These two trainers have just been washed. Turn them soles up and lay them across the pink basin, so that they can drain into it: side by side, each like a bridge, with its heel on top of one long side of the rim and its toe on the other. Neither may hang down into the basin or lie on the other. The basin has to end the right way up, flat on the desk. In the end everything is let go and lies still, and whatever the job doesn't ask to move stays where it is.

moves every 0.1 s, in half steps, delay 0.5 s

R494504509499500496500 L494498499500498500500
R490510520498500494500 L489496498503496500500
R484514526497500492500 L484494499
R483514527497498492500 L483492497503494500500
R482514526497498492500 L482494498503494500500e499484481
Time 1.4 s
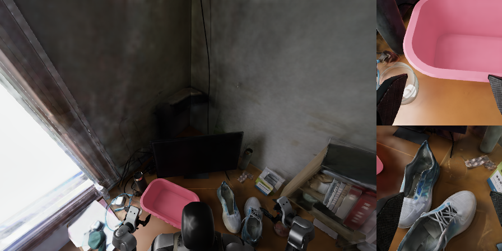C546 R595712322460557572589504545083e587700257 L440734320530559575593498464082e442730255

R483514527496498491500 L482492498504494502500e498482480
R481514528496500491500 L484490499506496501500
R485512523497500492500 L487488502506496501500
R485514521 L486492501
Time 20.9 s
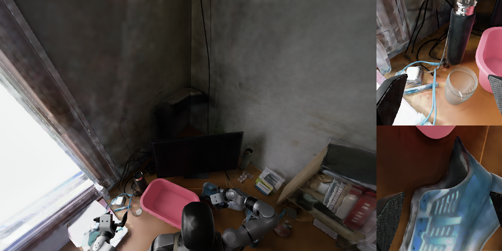C546 R537752342450585514481473594082e583689303 L410724316503541591600498497082e440725252

R551480520472534488500
R555484517472532486500
R558486515471532484500
R557488513474530484500
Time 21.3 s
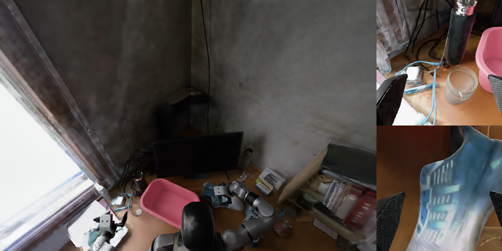C546 R545749344458591504496494600082e582688305 L410724316503541591600498497082e440725252

R551490512478528484500
R544492513485522486500
R527492510493514493500
R523492511495512494500
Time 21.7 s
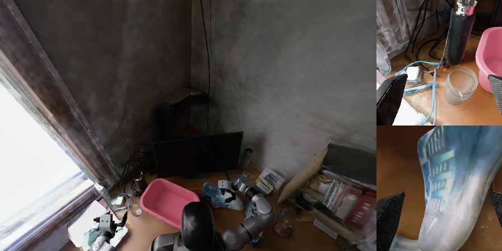C546 R555747345467594492513513598082e580687308 L410724316503541591600498497082e440725252

R519494509494510495500
R521494509493512493500
R519494509495510494500
R519496506495510494500
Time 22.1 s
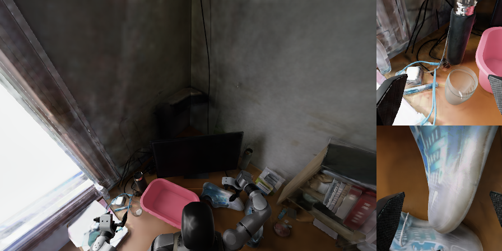C546 R562747346473595484527523594082e577688311 L410724316503541591600498497082e440725252

R517496507496510495500
R517496507495510496500
R515498507495508496500
R510496507499506498500
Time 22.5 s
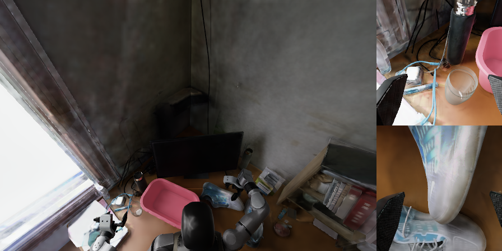C546 R565747346476595481531526591082e576688313 L410724316503541591600498497082e440725252

R506496505
R504496505
R504496505
R502496506
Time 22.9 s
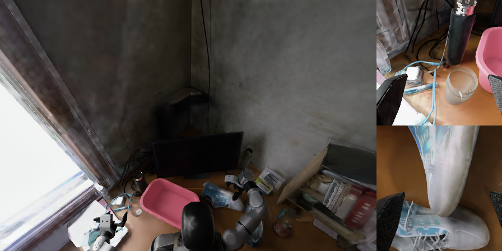C546 R567747346478595477536529589082e575689314 L410724316503541591600498497082e440725252

R501496504
R500498503
hold
hold
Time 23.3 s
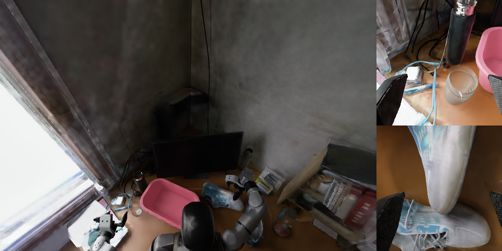C546 R568747346479595477536529589082e575689314 L410724316503541591600498497082e440725252

R492526499494502505500
R484554495488504511500
R480566490491504509500
R480560490499504506500
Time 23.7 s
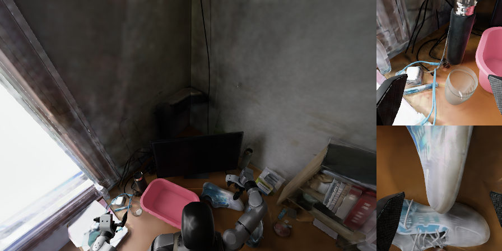C546 R568746347479595478537529588082e574690315 L410724316503541591600498497082e440725252

R479558488
R478560484
R485538489501500502460
R492516496501500502460
R496504501501500502460
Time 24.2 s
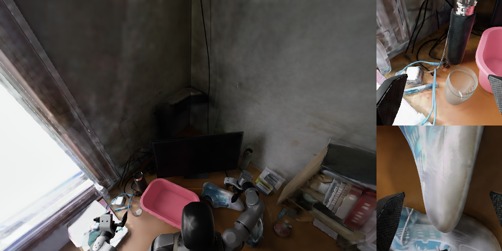C546 R565757345475593474537535586082e574695316 L410724316503541591600498497082e440725252

R497502500500500500460
R497502500500500500460
R497502500500500500460
R496474498
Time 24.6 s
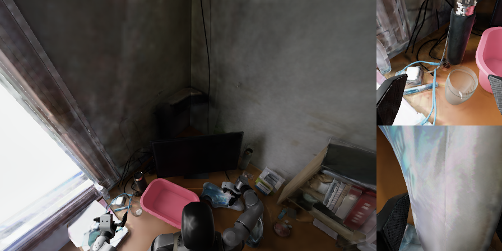C546 R563764343474593474537535586065e574698316 L410724316503541591600498497082e440725252

R498446497
R501442504510498510490
R507456513523498518490
R506468518530496525490
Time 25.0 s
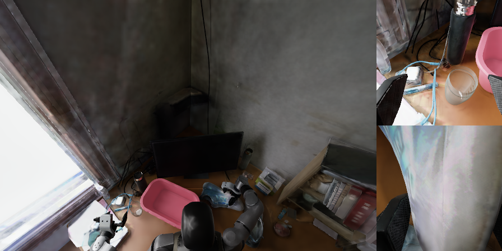C546 R563764343474593474537535586065e574697316 L410724316503541591600498497082e440725252

R496470522536494529490
R492472523537494530490
R489470523539494531490
R483466525539492531490
